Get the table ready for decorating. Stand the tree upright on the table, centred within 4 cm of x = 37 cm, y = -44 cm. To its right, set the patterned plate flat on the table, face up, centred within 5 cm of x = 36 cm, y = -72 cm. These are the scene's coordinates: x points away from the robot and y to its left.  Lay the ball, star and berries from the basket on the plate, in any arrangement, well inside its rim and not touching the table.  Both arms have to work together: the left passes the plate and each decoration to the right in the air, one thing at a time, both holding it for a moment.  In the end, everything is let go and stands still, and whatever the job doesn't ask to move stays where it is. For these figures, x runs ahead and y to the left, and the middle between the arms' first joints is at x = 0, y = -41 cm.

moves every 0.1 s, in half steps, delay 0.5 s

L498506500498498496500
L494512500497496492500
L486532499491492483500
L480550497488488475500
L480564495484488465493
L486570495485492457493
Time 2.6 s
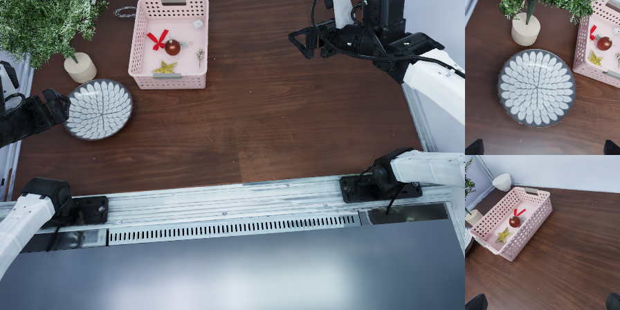C567 R540652393434546559575532558094 L399657345506570571592469523094

L490572497485494453483
L494576496484496449487
L498574500486498449480
L500568502489498451487
L504546504495502462492
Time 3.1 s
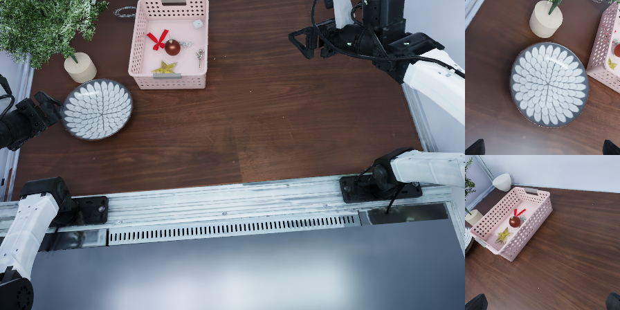C567 R540652393434546559575532558094 L392666344504575565582459541088

L507536510500502470487
L503528514504500476488
L501528516502496478492
L497528516502494478500
L499514514505496486500
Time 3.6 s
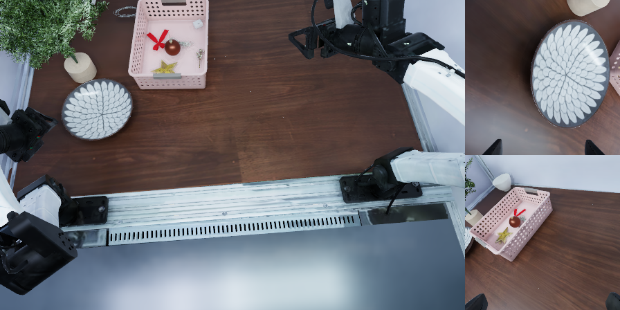C567 R540652393434546559575532558094 L388682343522581554561446558064

L499510514505494488488
L501506514505494490488
L503510514505494488491
L505512514503494486500
L505514512501494484500
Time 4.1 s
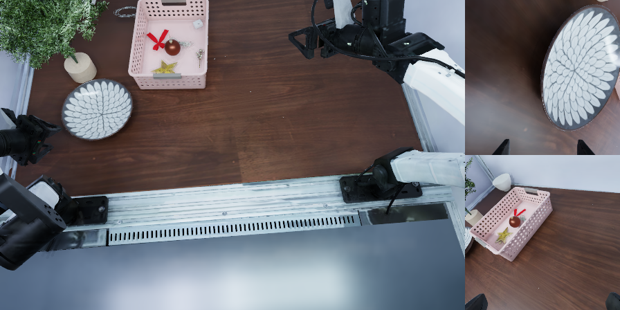C567 R540652393434546559575532558094 L388689344531580551552441562052

L505510512503494486495
L505506512503496488495
L507500510505496492500
L505496510506498494500
L507494508506498494500
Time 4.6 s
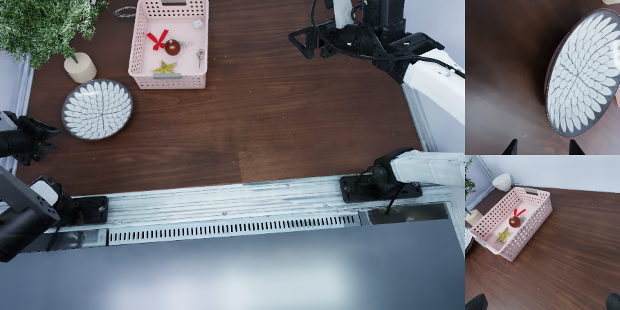C567 R540652393434546559575532558094 L387691345533580551548440564040

L508494505506500494500
L508496505506500494500
L508496505506500496500
L506498504
L502498502
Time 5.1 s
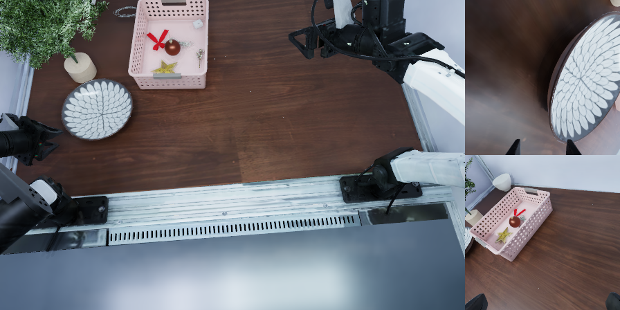C567 R540652393434546559575532558094 L387693346535579550544439566035

hold
hold
hold
hold
L500502502
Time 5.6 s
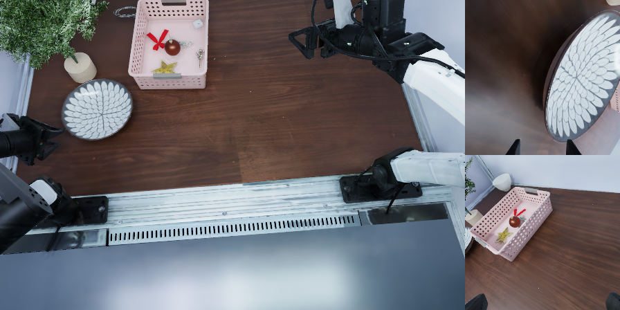C567 R540652393434546559575532558094 L388693346537577552543436564035

L500506504
L505514514
L507524520
L510532527
L506534528
L500532528
L494522522498494504500
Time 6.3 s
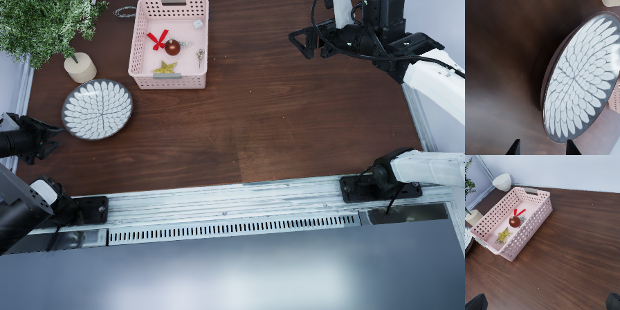C567 R540652393434546559575532558094 L388693347536577553542436564035

L489520521498494506500
L491520517498494506500
L493524513496496506500
L495524510496496506500
L493522511496496506500
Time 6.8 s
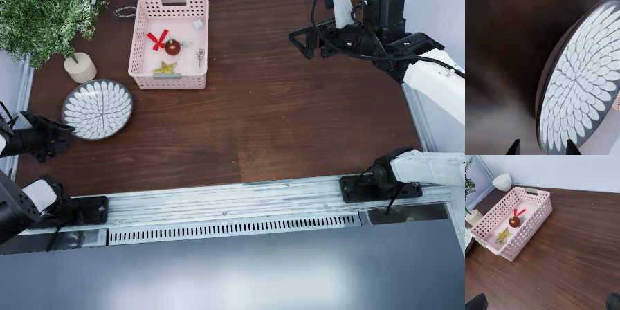C567 R540652393434546559575532558094 L392698351540576552543434562035

L493520511496496506500
L493520511496496506500
L491516509496496506500
L490514505496496506500
L488510503496496506500
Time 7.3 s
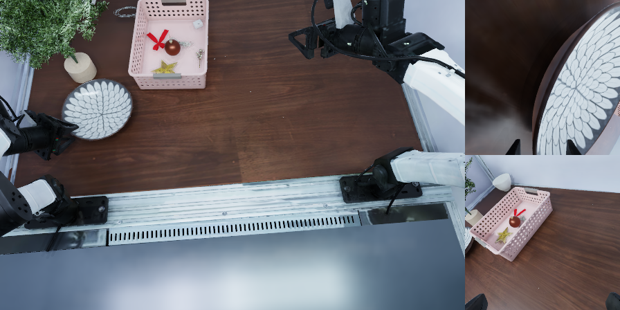C567 R540652393434546559575532558094 L393700353540575553542434562035

L490510501496496506500
L490510499494498506500
L490510499494498506500
L492508499496498506500
L494504500
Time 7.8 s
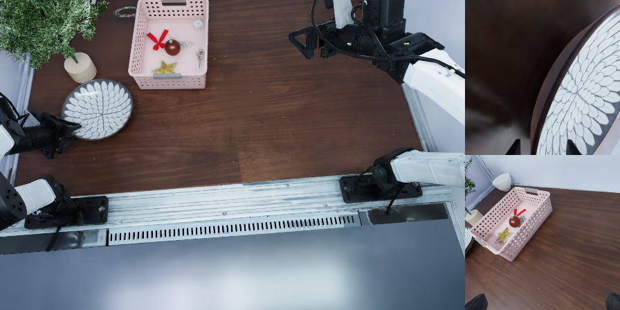C567 R540652393434546559575532558094 L393702355539575553541434562035

L496500502
hold
hold
hold
hold
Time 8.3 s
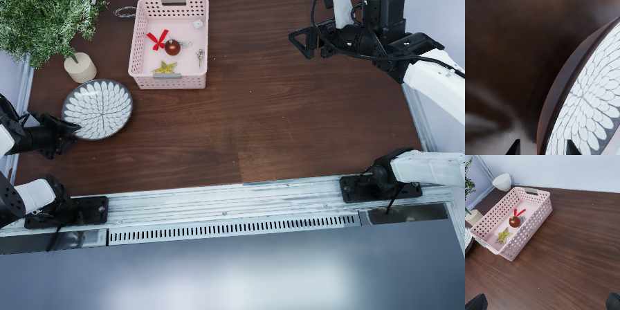C567 R540652393434546559575532558094 L392703354537577552542436564035

L502498500500500500466
L502500500500500500465
L502500498500500498480
L498504496
L498506494
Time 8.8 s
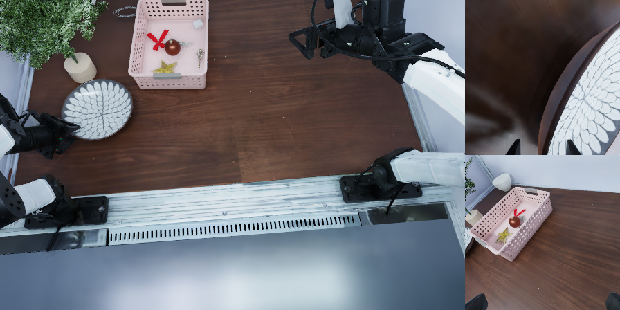C567 R540652393434546559575532558094 L392703355536577552543437564035

L498504494
L499498492
L499492490
L501472482
L502452474
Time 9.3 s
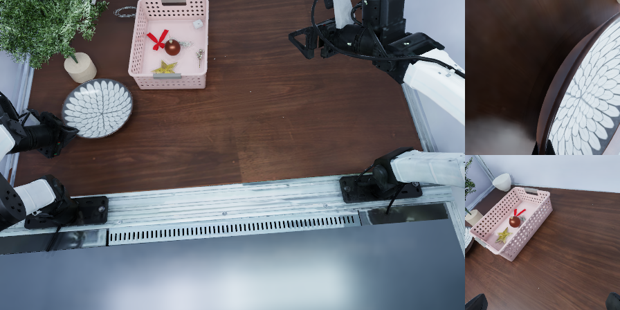C567 R540652393434546559575532558094 L392702355536576553543435563003

L504438470
L506428476
L507434491508508497499
L508440505512510497499
L509448517516510497499
L507452522518508499499
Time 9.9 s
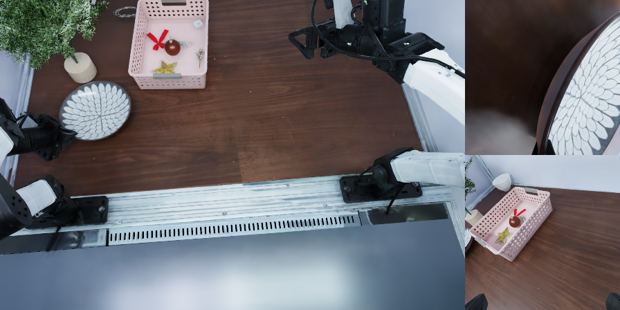C567 R540652393434546559575532558094 L392700351534579551541439568003

L504454528522508498499
L502454532524508500499
L502454532524508500499
L502454532524508500499
L502456532522508498499
